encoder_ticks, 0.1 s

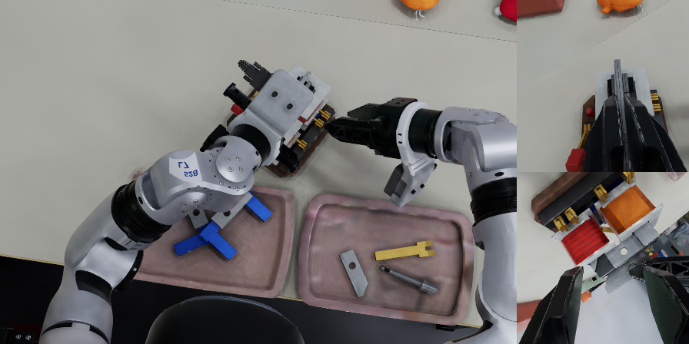R joints -97 -56 87 39 -83 -46 -49, 364 -82 114, 21 76 -61, -59 60 54, 44. L joints -66 18 -25 -7 -62 72 43, 380 -12 120, 77 -34 -55, -49 -86 -16, 5. Camera 84 -18 916, 24 3 -97, 14 -99 0
949,1406,3043,2494,1109,1528,1485,44,1303,2250,1763,1972,1339,2873,2539,5

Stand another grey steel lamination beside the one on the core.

949,1406,3043,2494,1109,1528,1485,44,1304,2243,1763,1973,1337,2874,2548,0
